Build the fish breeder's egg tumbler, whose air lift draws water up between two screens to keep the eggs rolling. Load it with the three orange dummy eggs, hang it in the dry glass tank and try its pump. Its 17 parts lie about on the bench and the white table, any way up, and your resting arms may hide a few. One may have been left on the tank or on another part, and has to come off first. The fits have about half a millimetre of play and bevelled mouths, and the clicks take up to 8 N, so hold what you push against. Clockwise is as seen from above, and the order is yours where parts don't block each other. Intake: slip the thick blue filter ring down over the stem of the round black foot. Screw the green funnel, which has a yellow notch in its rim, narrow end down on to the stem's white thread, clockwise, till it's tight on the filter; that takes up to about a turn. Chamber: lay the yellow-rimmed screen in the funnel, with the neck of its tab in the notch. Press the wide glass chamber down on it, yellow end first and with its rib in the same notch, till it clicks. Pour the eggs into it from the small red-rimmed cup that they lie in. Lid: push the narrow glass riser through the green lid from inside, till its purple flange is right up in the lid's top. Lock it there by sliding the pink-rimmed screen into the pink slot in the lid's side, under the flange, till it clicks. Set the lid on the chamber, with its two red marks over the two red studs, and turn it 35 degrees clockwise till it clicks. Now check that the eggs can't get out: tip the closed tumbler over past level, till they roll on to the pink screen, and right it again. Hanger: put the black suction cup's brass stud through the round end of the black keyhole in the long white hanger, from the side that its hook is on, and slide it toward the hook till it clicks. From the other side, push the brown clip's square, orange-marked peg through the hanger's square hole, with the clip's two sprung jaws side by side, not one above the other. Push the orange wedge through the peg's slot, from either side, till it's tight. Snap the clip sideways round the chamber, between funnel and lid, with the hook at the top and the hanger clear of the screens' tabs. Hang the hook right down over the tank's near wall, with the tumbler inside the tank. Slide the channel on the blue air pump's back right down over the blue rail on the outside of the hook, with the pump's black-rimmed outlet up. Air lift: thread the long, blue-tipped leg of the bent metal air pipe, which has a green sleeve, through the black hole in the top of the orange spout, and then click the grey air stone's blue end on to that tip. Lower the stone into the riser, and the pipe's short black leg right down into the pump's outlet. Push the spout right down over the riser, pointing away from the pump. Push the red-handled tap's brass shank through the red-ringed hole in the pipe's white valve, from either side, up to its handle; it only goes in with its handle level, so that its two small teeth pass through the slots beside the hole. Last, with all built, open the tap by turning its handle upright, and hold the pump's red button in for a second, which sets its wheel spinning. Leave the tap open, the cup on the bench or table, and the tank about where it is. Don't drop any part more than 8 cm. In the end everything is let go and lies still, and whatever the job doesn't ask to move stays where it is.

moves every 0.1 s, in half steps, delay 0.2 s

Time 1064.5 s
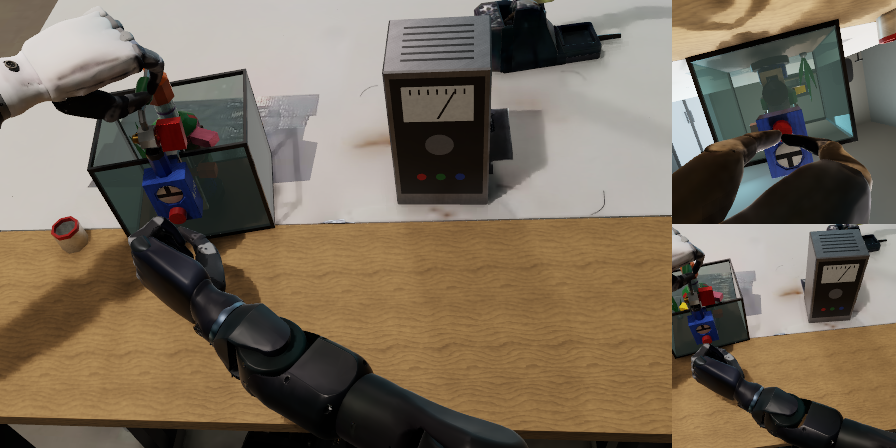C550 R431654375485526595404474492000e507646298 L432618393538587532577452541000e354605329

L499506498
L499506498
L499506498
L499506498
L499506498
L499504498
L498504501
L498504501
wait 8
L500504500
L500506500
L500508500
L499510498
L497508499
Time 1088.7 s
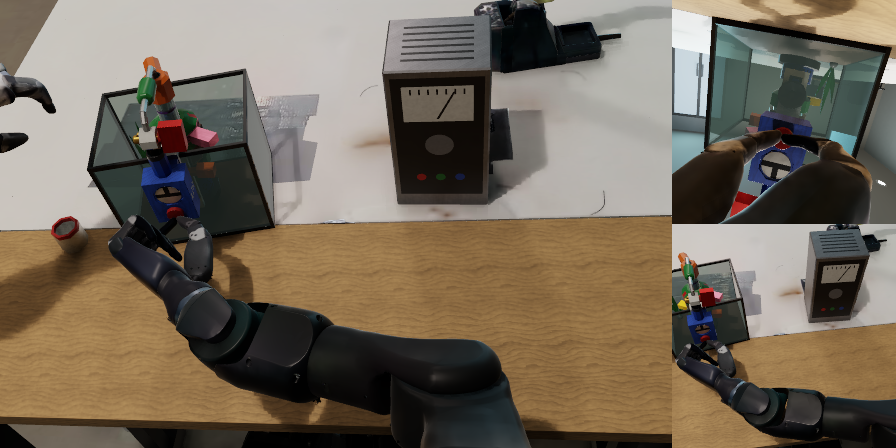C550 R430656380504521598401515501000e504634309 L401616384535588531578454543035e334591310

hold
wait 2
R503498501
R505500502
R507500501
R504500500
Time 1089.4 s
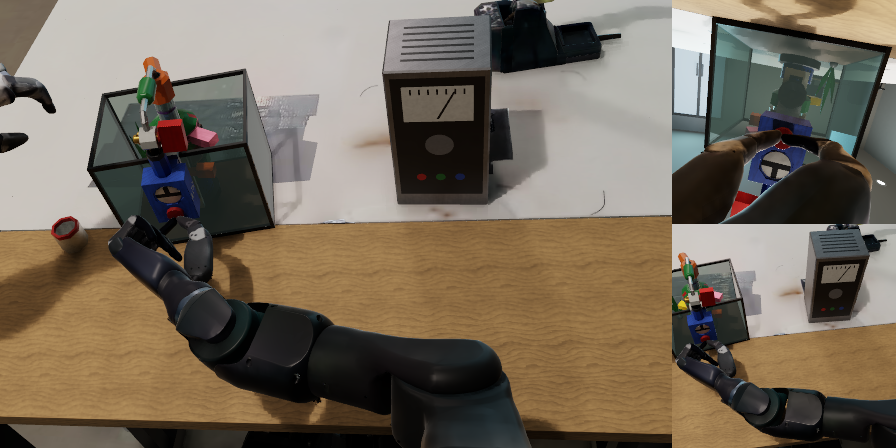C550 R430655380504520598401515501000e504634309 L401616384535588531578454543035e334591310

R505502502
R504502503
R504502503
R504502503
R504502503
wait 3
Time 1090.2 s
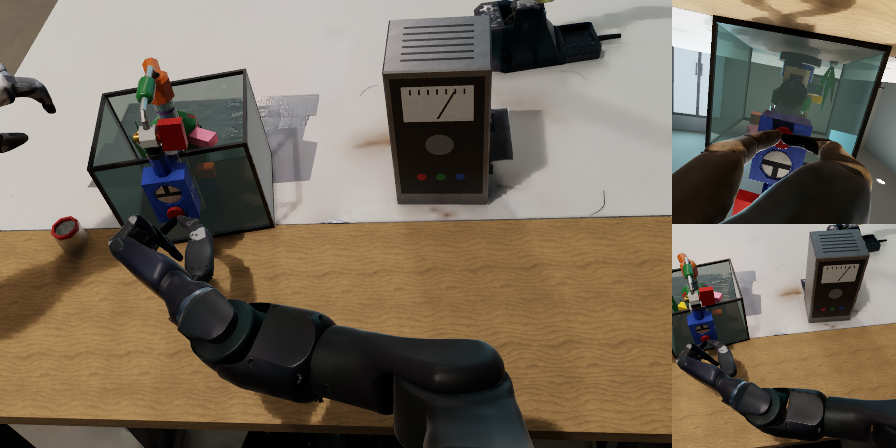C550 R431655380504520598401515501000e505634309 L401616384535588531578454543035e334591310

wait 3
R504500498
R502500495
R503502489
R501504486
R501508488
R500512487
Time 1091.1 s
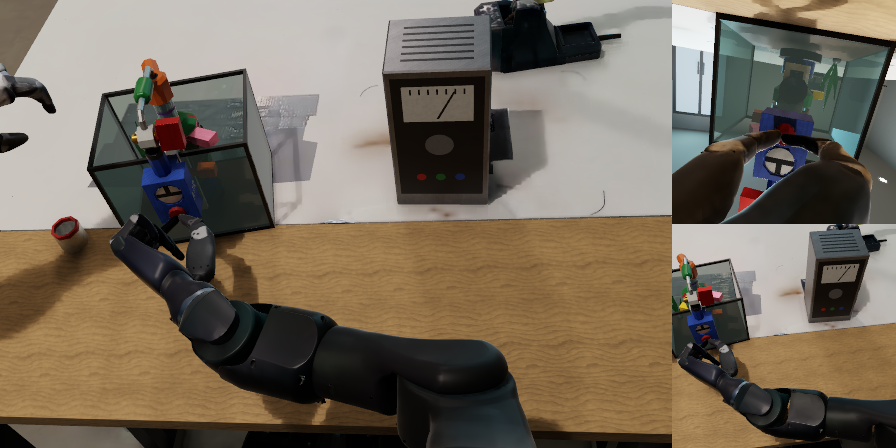C550 R432654379505519598401514502000e506634309 L401616384535588531578454543035e334591310

R499512485
R499514489
R498514492
R495514491495498498500
R495514491495498498500
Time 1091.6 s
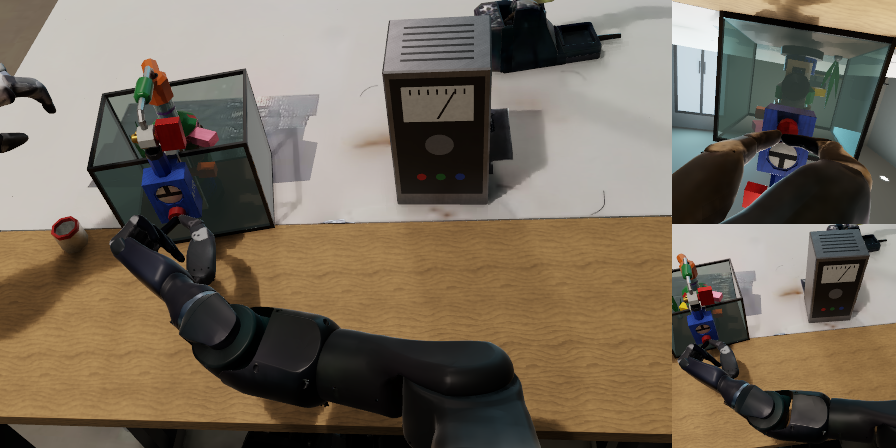C550 R432654378505518598401514502000e507634309 L401616384535588531578454543035e334591310

R495514491496498497500
R496512493
R497508495
R497508495
R498506496
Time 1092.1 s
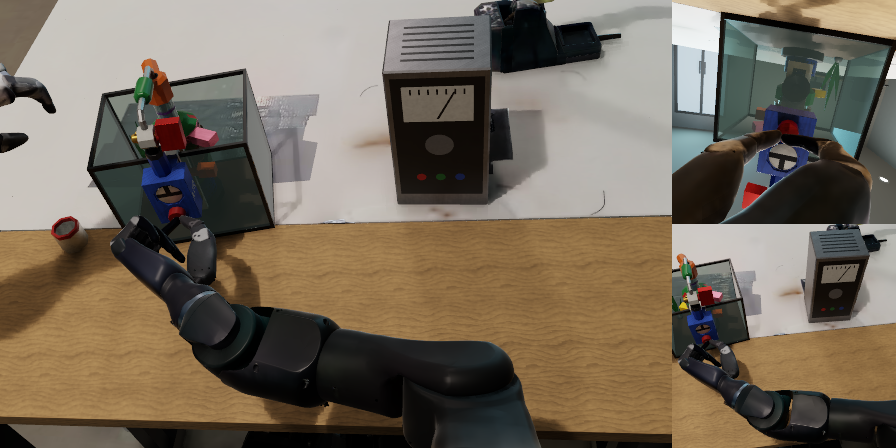C550 R432654378505519598401514503000e507634309 L401616384535588531578454543035e334591310

R499502498
hold
hold
hold
hold
